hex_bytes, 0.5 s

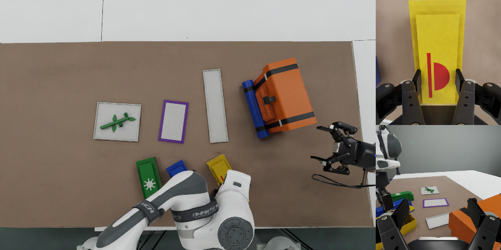R 368 607 25, -96 -1 27, 27 0 96, 87. L 140 762 -117, 15 98 13, 87 -20 46, 50. Camera 870, -1 99 12, 100 1 0

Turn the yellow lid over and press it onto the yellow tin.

8137F57F17FA8277FA0007DB7FC82180881C809E24
